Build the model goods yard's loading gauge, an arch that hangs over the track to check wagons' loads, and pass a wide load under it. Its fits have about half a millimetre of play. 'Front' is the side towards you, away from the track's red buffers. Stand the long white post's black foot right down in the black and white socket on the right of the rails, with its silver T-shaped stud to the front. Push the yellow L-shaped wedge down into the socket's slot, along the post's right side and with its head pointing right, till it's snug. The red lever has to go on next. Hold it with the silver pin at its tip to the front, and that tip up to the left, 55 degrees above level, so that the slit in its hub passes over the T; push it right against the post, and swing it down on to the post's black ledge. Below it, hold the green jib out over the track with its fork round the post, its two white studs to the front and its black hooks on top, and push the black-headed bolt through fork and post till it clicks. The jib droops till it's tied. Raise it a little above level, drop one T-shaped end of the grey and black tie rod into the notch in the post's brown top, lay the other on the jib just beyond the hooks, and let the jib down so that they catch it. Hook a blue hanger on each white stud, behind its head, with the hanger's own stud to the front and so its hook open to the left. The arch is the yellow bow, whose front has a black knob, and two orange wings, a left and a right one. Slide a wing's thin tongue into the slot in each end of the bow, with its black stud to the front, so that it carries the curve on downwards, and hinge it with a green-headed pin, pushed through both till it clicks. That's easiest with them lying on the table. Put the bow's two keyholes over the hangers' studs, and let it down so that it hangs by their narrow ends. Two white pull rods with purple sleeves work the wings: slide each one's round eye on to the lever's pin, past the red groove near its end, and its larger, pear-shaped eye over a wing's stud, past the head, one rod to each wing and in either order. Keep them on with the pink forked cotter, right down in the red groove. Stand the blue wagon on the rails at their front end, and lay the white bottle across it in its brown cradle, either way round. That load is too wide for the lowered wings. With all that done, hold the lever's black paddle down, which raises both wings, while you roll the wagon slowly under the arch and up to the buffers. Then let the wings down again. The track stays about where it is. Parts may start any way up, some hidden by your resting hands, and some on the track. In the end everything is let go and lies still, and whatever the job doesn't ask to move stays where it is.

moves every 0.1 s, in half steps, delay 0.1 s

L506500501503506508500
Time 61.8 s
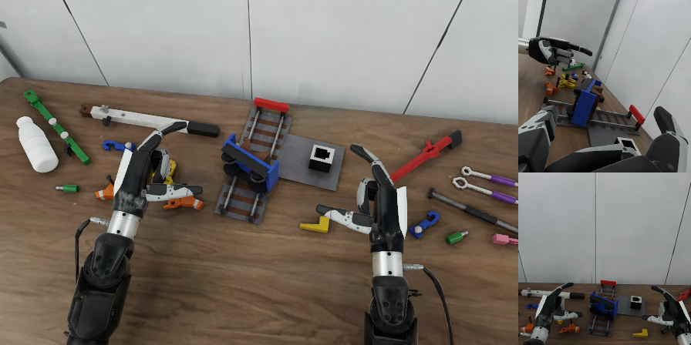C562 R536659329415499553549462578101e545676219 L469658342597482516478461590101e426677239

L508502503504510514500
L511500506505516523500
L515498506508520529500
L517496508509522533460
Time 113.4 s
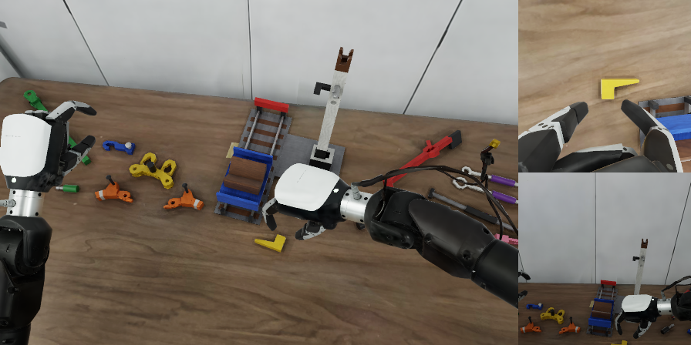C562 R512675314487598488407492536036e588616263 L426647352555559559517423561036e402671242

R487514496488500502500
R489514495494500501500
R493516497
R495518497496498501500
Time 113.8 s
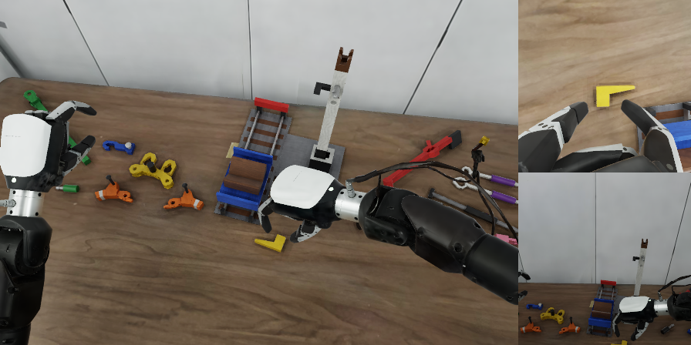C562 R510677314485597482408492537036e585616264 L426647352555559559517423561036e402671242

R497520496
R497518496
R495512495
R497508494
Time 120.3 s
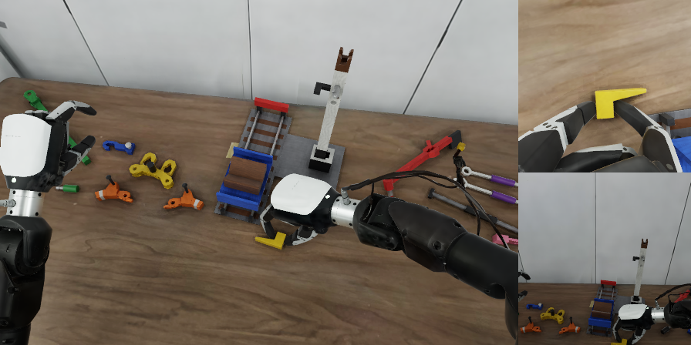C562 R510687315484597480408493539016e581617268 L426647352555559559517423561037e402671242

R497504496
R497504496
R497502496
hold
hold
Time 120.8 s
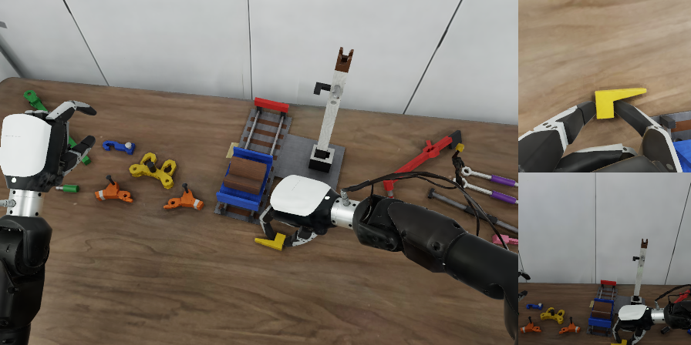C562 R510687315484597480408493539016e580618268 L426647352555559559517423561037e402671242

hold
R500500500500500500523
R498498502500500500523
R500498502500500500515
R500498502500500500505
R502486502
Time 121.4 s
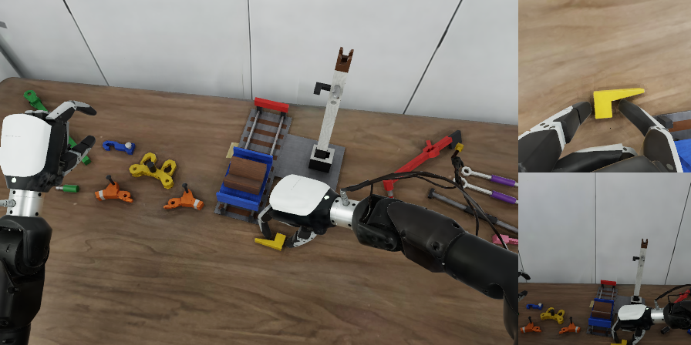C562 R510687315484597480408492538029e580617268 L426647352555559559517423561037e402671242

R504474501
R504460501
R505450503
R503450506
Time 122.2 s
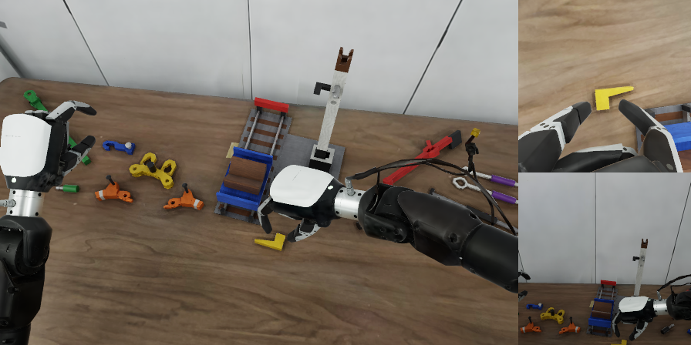C562 R509677314484597480408492537029e583610268 L426647352555559559517423561037e402671242

R503498504
R502498502
hold
R502498502
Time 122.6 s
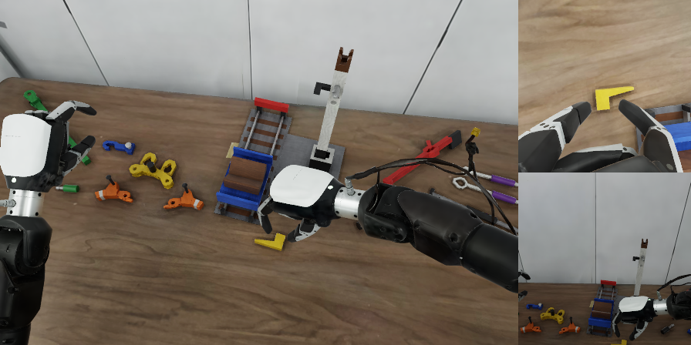C562 R510677314484597479408493537029e583610268 L426647352555559559517423561037e402671242

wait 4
R500504498
R497508494
R495514495
R495516495
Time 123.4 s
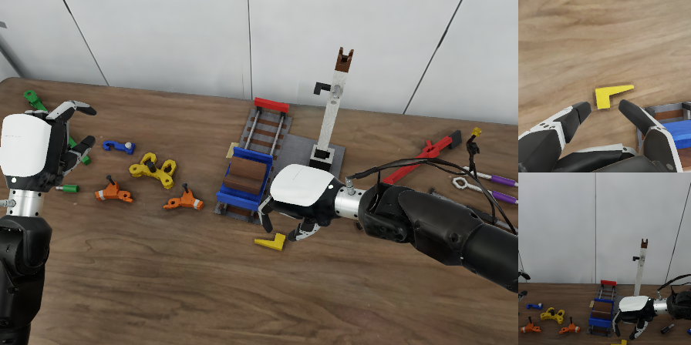C562 R510677314484597480408493538030e584610267 L426647352555559559517423561037e402671242

R497520494
R495520495
R497514496
R498508498
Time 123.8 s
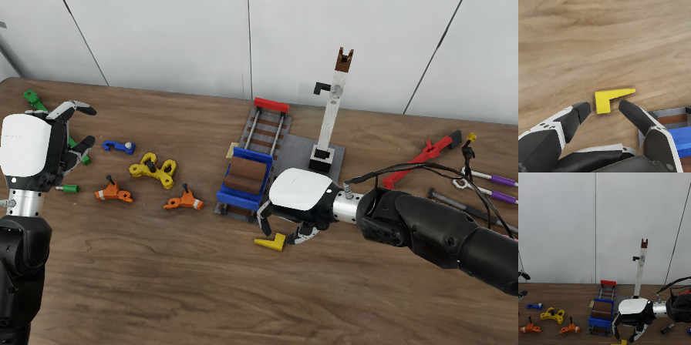C562 R509679313484597480408493538030e583612267 L426647352555559559517423561037e402671242

R498506500
R498504500
R498504498
R498504498
R498504498
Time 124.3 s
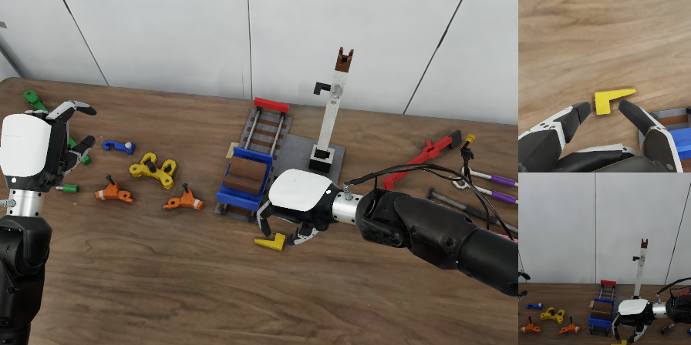C562 R509679313484597480408492538030e583612267 L426647352555559559517423561037e402671242

hold
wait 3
R502512502500496498500
R505526505500492498500
R505532503500492500500
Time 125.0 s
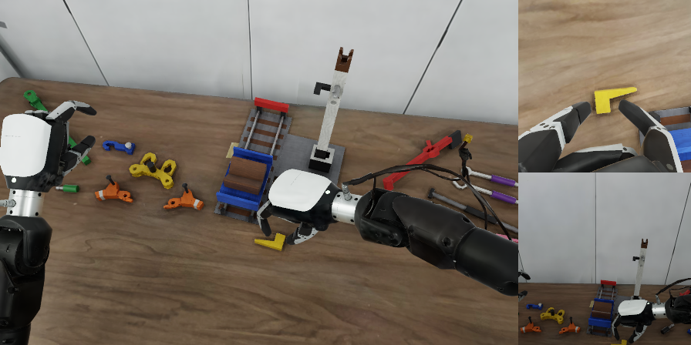C562 R509681314485597480407493537030e582613268 L426647352555559559517423561037e402671242

R502534502498494500500
R500528500
R498522498
R498510498500498500486
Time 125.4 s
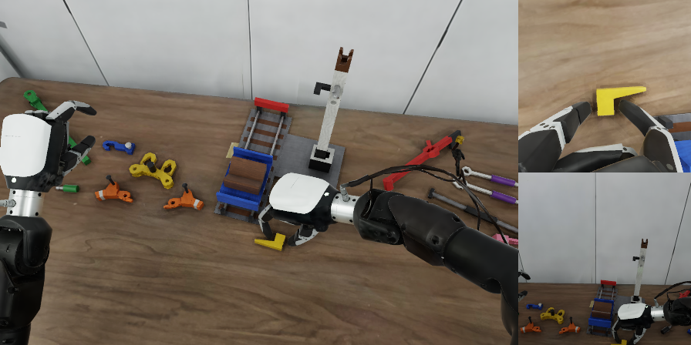C562 R510687315486597480406493534030e579617269 L426647352555559559517423561037e402671242

R498504498500498502486
R496504499500500500477
R497504496498500500484e493490507
R497504496498498500489e493488509
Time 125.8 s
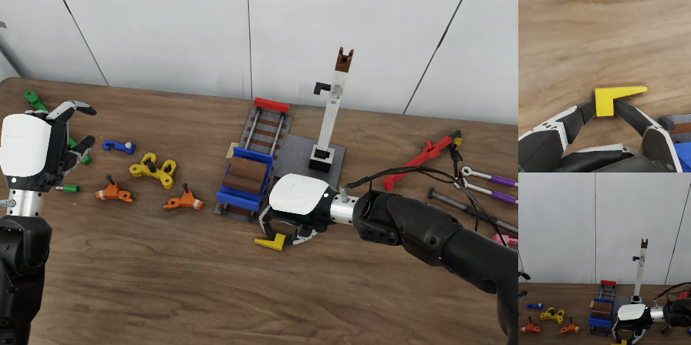C562 R510688315485597480406493534016e579618269 L426647352555559559517423561037e402671242

R501504496500498498489
R502504500500500498489
R502504500
R504494497
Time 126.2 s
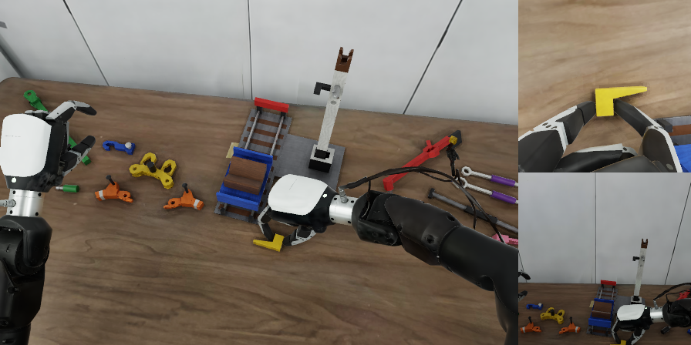C562 R509688315485597480406492533016e578616270 L426647352555559559517423561037e402671242

R503486495
R503470492
R501454492
R501448490e518452499
R500448488e518452497
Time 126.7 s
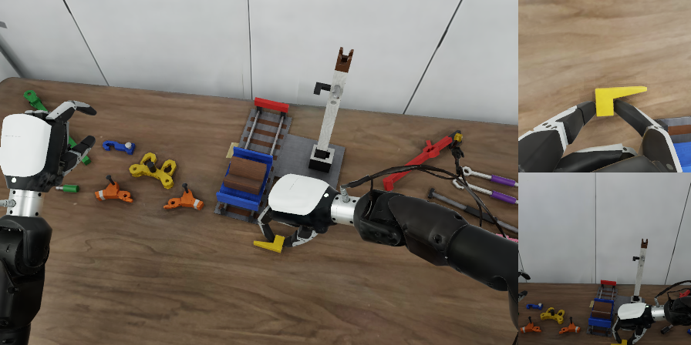C562 R509683313485597479406493534016e580613269 L426647352555559559517423561037e402671242

R501466492
R501484496
R504496497
hold
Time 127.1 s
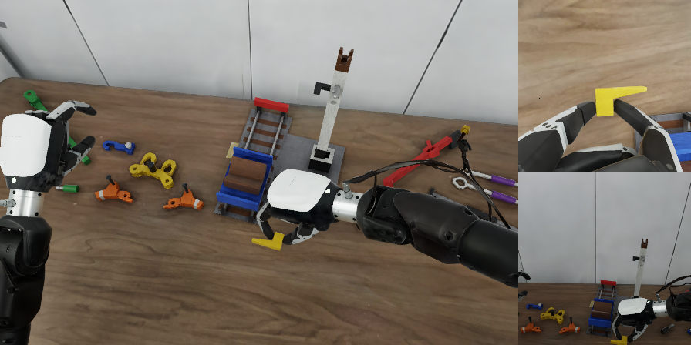C562 R509678312485597480406492533016e582608269 L426647352555559559517423561037e402671242

hold
hold
hold
hold
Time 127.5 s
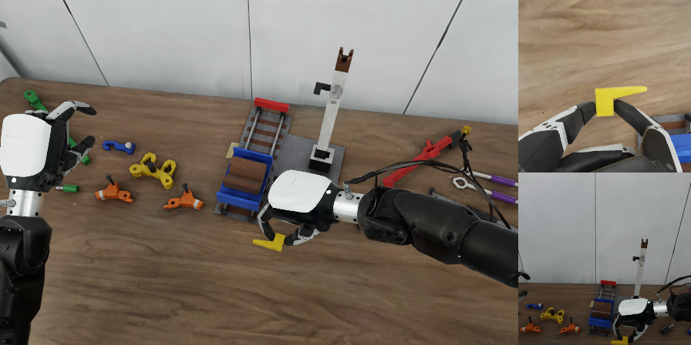C562 R509678312485597479406493533016e582607269 L426647352555559559517423561037e402671242

hold
R498504502
R498510502
R498510502
R498514502
R498516502
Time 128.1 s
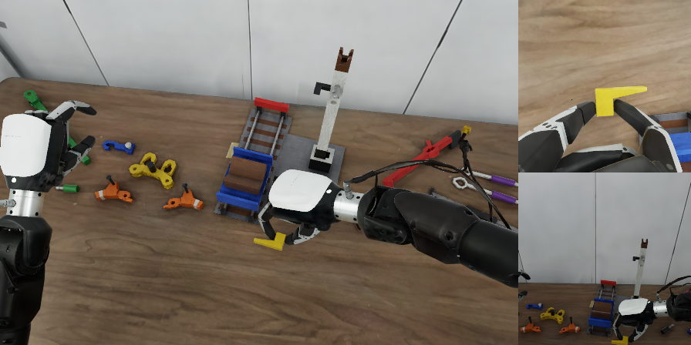C562 R510679312486597479406493534016e582608269 L426647352555559559517423561037e402671242

R499516504
R496514503
R497516505
R496516503
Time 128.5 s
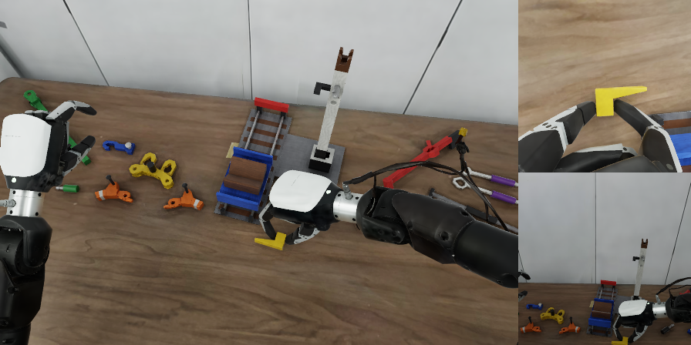C562 R510681314486597480406494534016e581610270 L426647352555559559517423561037e402671242

R499516504
R499516504
R497514505
R496516503
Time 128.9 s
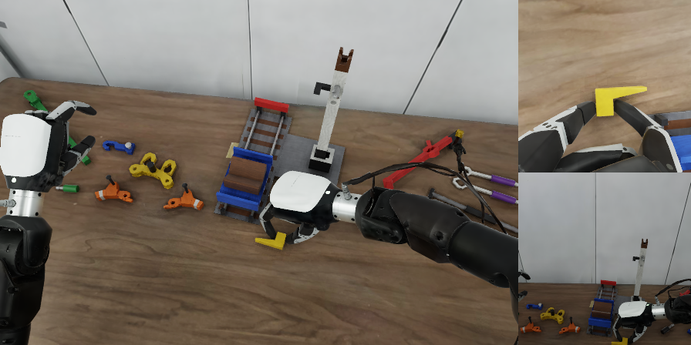C562 R510684314486597479406494534016e579612270 L426647352555559559517423561037e402671242

R496516503
R498516502e485504508
R499514504e485502508
R499512504
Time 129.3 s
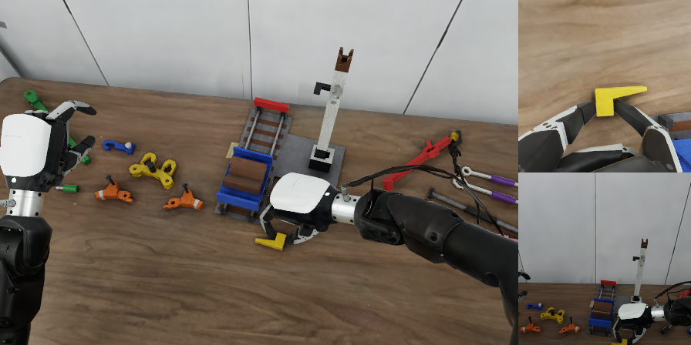C562 R510687315486597479406494534016e578613271 L426647352555559559517423561037e402671242

R495504507
R496502503
hold
hold
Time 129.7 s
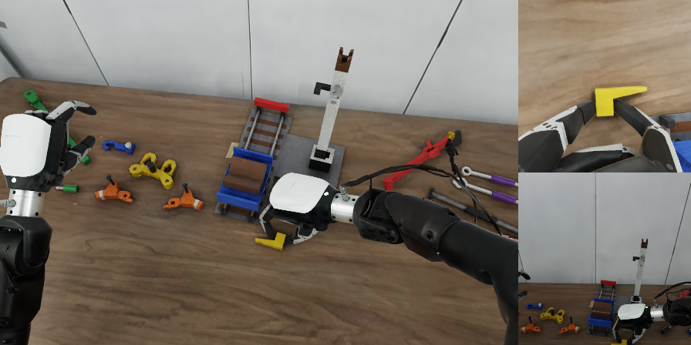C562 R510688315486597479406493534016e577614271 L426647352555559559517423561037e402671242

R498502500500498500523
R500502500500500500523
R500500500500500500515
R502500500500500500505
R502488500
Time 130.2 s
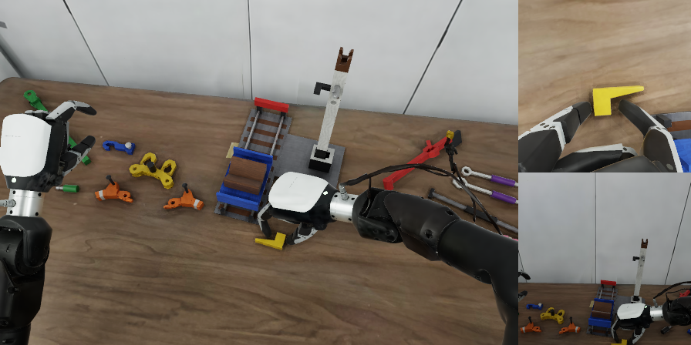C562 R510687316485597479406493534029e577613271 L426647352555559559517423561037e402671242

R502476502
R504460501
R503448504
R501450504
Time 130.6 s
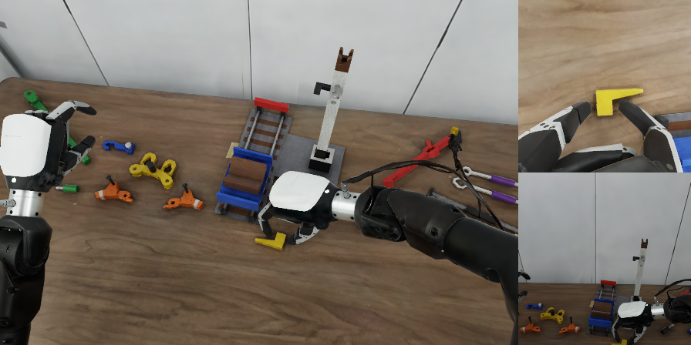C562 R510683315486596478406493533029e578611271 L426647352555559559517423561037e402671242

R499454506
R499470506
R501484504
R500494502
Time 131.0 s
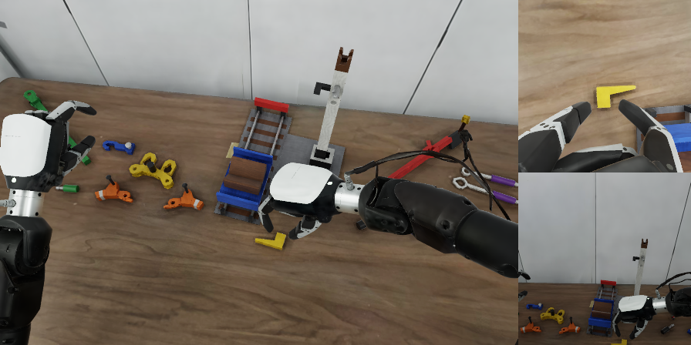C562 R510677315486597479406493533029e579606271 L426647352555559559517423561037e402671242

R500496502
R500496502
R500496502
R500496502
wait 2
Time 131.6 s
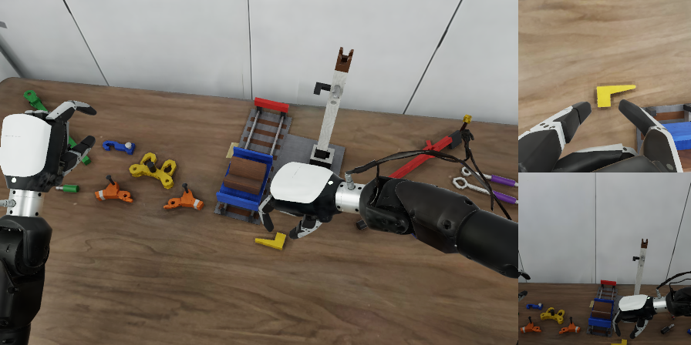C562 R510677315486597479406493533030e580605271 L426647352555559559517423561037e402671242

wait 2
R498500500508500497500
R498500498515500494500
R495496495523498493500
R493492493529498492500
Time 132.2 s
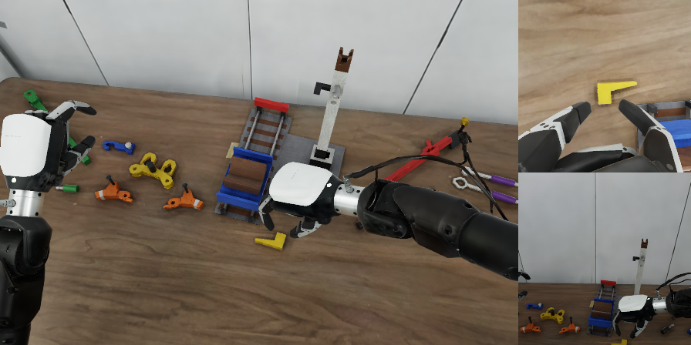C562 R511677316489598486406495533030e581605270 L426647352555559559517423561037e402671242

R493492491531498491500
R492494487531496491500
R494496485531496489500
R494498485529498490500
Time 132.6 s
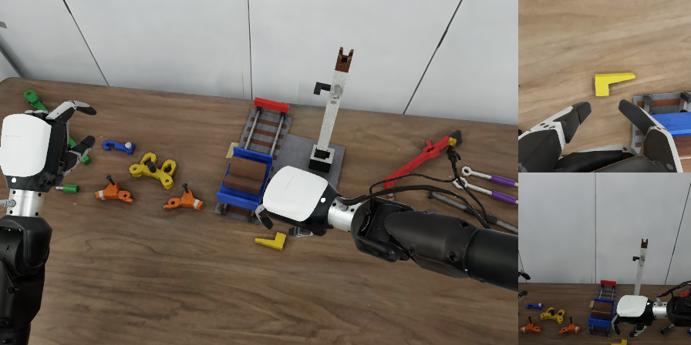C562 R510675315498599513405495531030e584603268 L426647352555559559517423561037e402671242

R494498487529498492500
R496500486529498490500
R498504486515500494500e510526488
R498508486e510524488
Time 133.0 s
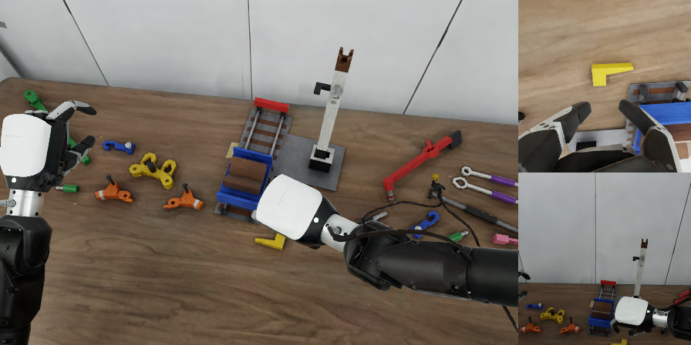C562 R509673315504595531405495529030e585603268 L426647352555559559517423561037e402671242

R499506492
R499504496
R500504498
R500504498
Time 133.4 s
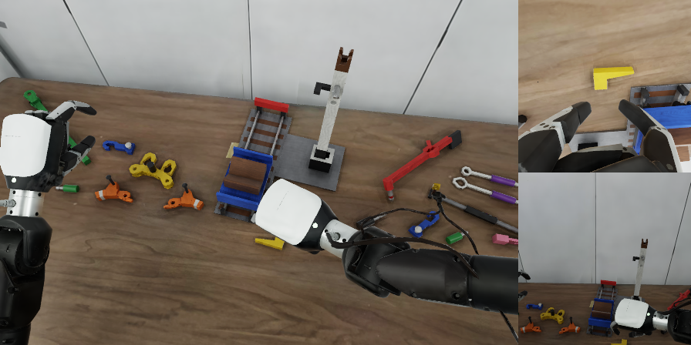C562 R509674314504595531405494530030e586606266 L426647352555559559517423561037e402671242

hold
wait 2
R500506500508498497500
R500512502516498496500
R502522500519498493500
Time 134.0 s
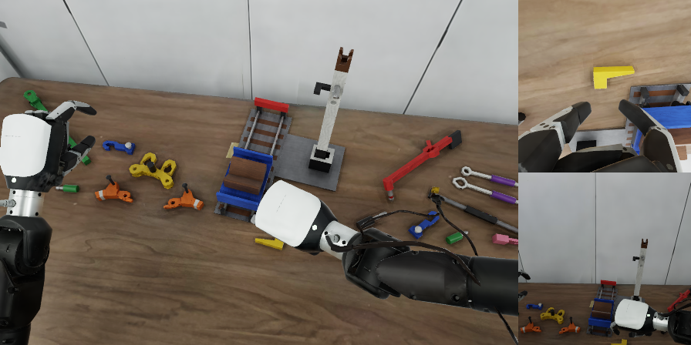C562 R509674315506592538404494528030e586609265 L426647352555559559517423561037e402671242

R501532494521498491500e514576468
R501540492513500494500e511582466
R503546490508502499500
R503542492
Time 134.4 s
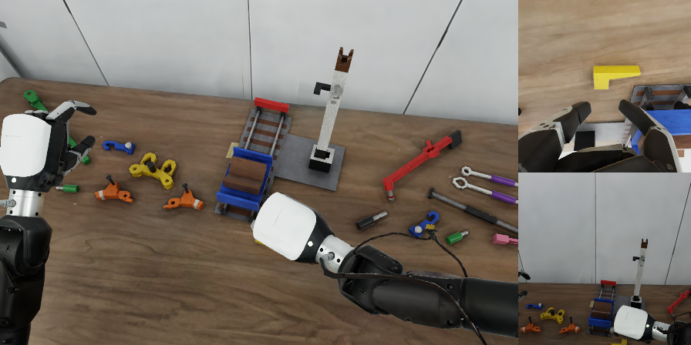C562 R509679314510586551403496525030e587618262 L426647352555559559517423561038e402671242

R501538494
R500526500e503546475
R498520500e504548471
R502522498
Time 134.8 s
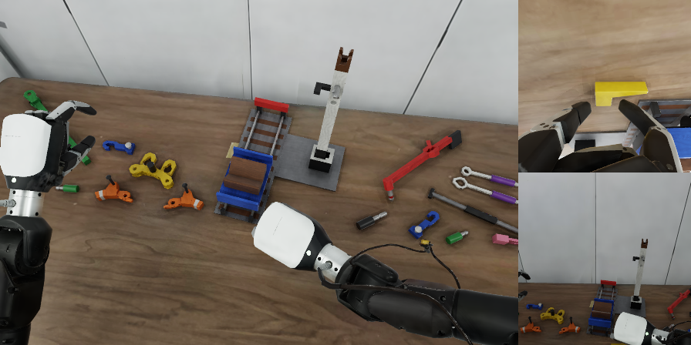C562 R509683314510585552403496525030e587624259 L426647352555559559517423561038e402671242

R502522498
R500516498
R498512498e501538476
R498512498500500500486e500542472
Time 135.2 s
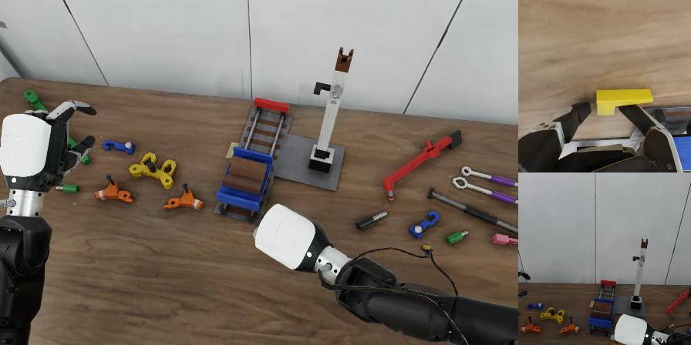C562 R510686314510585551403496526030e587629257 L426647352555559559517423561038e402671242

R499512496496504503486
R501512496496502501477
R499512494498500498484e497526482
R499512494498500498489e497532478
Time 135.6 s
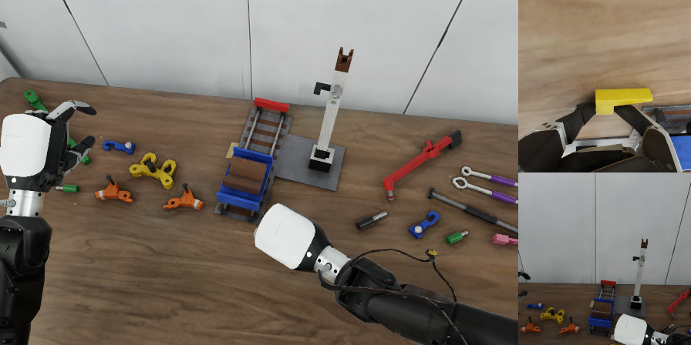C562 R510686315510585552404495526016e588634253 L426647352555559559517423561038e402671242

R499514492496502501489
R501512494496500501489
R501512494
R501502494e500514486
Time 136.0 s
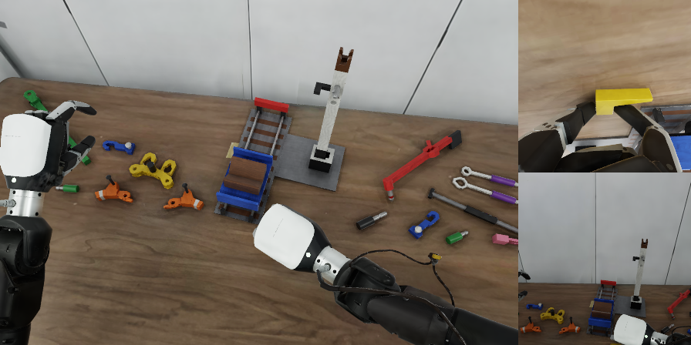C562 R509686315510585552404495526016e588637251 L426647352555559559517423561038e402671242

R503492492e504514483
R502474488
R498456488
R497444490
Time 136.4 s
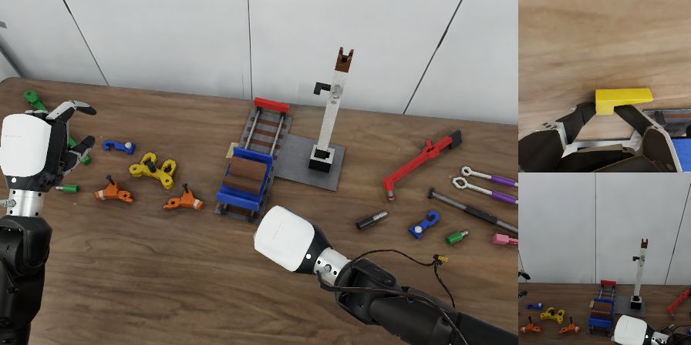C562 R510685312511586550404497526016e588638249 L426647352555559559517423561038e402671242

R495440495
R496458501e505496495
R499476504e501504496
R499488504
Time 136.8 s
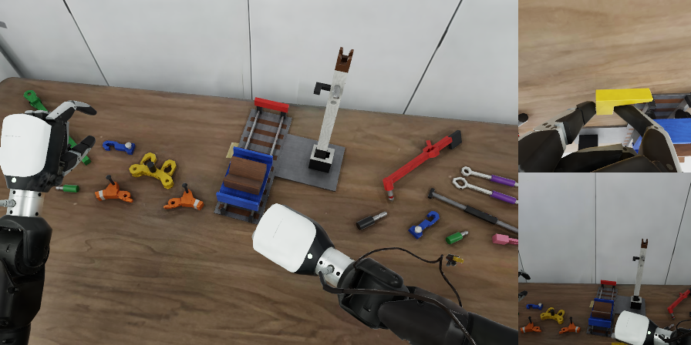C562 R510678311511586550404496526016e590636249 L426647352555559559517423561038e402671242

R498492502
R498492502
R498492502
R498492502
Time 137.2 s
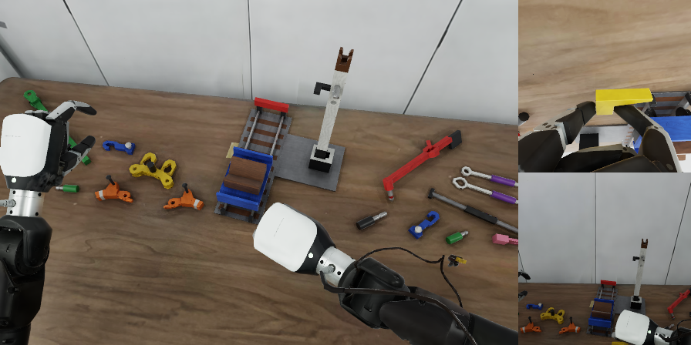C562 R510678311511586550404496527016e590636248 L426647352555559559517423561038e402671242

R498494502
R498496502
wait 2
R491502491493502505490
R482506484486504512490 L500498500
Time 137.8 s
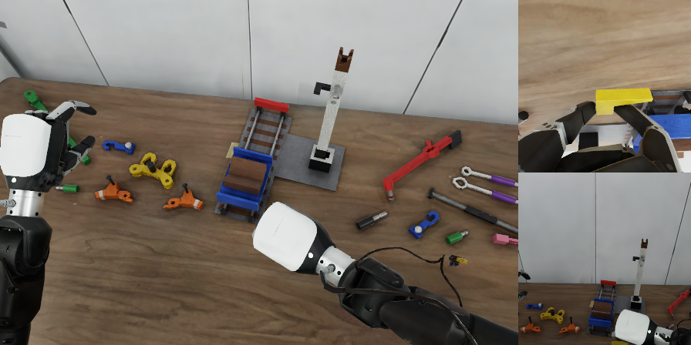C562 R509677311510586550404496527016e590636248 L426647352555559559517423561038e402671242

R470510476479504519490 L502496500
R463514469473504522490
R459510468471504524490 L502498502502500500500
R457508468471504524490e480538487 L502498502
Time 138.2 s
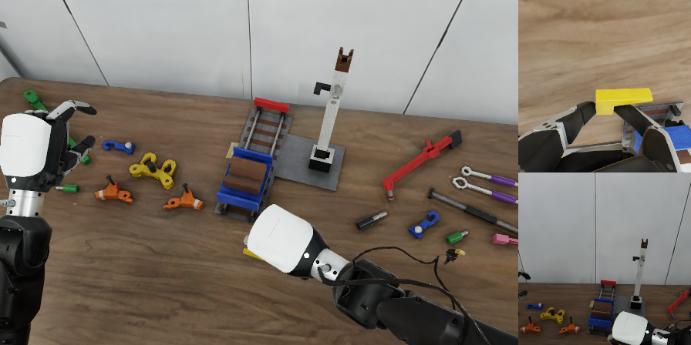C562 R503679305498594533406487531016e588640247 L426646352555559559517423561038e402671242

R459504470471506526490e479540483
R459506466470506527490 L502498502
R461504465471504524490
R461500467471504524490
